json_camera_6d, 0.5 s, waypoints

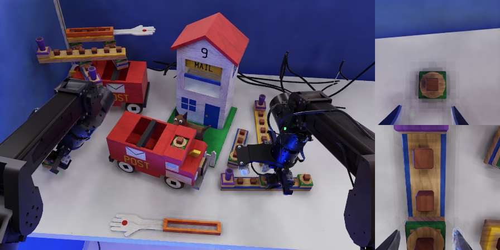R 195 128 797, -17 67 72, -1 -73 68, 45. L -323 72 811, -62 46 64, 15 -73 67, 43. Camera 701, 3 -68 -73
{"right": {"position": [0.195, 0.128, 0.797], "rotation": [-0.986, -0.104, -0.132, -0.014, -0.734, 0.679], "gripper": 0.045}, "left": {"position": [-0.323, 0.072, 0.811], "rotation": [-0.770, -0.511, -0.382, 0.149, -0.726, 0.671], "gripper": 0.043}}

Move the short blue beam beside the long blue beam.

{"right": {"position": [0.189, 0.089, 0.783], "rotation": [-0.904, -0.386, 0.184, 0.415, -0.689, 0.594], "gripper": 0.045}, "left": {"position": [-0.323, 0.072, 0.811], "rotation": [-0.770, -0.509, -0.384, 0.154, -0.733, 0.663], "gripper": 0.044}}
